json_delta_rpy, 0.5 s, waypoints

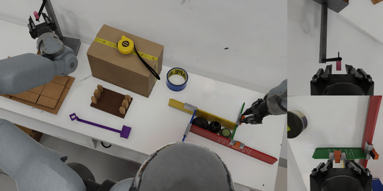R 524 -163 90, 2 33 -94, -100 7 0, 29. L 556 663 304, 65 69 -31, -73 68 0, 38. Camera -80 18 1300, 42 15 -90, 34 -94 0

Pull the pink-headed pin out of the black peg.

{"right": {"position": {"x": -1.1, "y": -20.6, "z": 49.0}, "rotation": {"roll": -0.3, "pitch": -0.1, "yaw": -0.1}, "grip": 0.30}, "left": {"position": {"x": 0.7, "y": 0.1, "z": 1.3}, "rotation": {"roll": -0.4, "pitch": 0.0, "yaw": 0.2}, "grip": 0.14}}
